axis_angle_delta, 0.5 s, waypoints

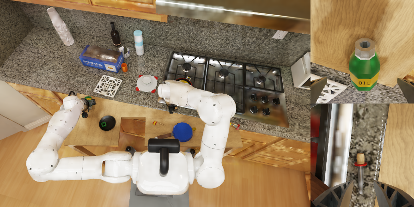R 433 -65 55, 19 -16 -97, -98 6 -20, 27. L 428 514 72, 50 18 -85, -32 95 1, 86. Camera -111 20 1102, 47 3 -88, 3 -100 -1

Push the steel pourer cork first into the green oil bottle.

right position: 0.8 -0.2 -2.2; rotation: -0.63 -0.33 0.71 0.3; gripper: 2.6
left position: 1.5 0.6 -2.0; rotation: -0.38 0.78 -0.50 0.1
